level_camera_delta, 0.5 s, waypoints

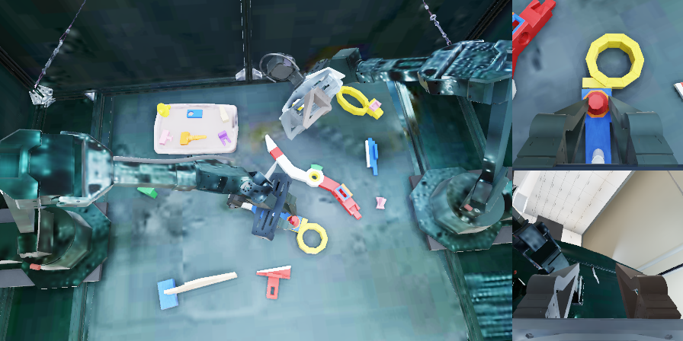R 76 549 305, -39 -32 -86, 53 -84 7, 44. L 80 762 179, 52 84 -17, -33 1 -94, 24. Camera 795, -1 93 37, 100 1 0

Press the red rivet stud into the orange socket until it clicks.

L496458500501503502501
